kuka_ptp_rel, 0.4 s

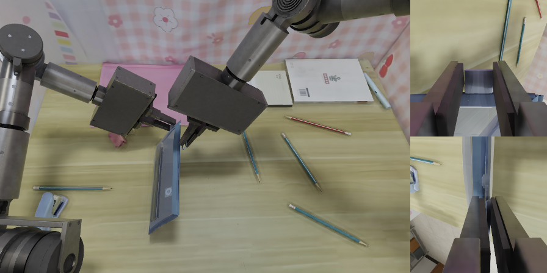R joints -7 101 136 45 -19 50 24, 451 100 151, -24 51 -83, -8 -86 -50, 3. L joints -121 -99 91 -77 -48 102 -25, 533 148 85, -7 -81 -58, 14 -58 80, 17. Camera 212 81 586, 49 -4 -87, -4 -100 2

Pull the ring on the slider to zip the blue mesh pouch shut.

R: PTP_REL {A1 -3.33, A2 1.57, A3 2.75, A4 -8.23, A5 -3.11, A6 4.94, A7 -0.77}
R: GRIP(0.0)
L: GRIP(0.0)
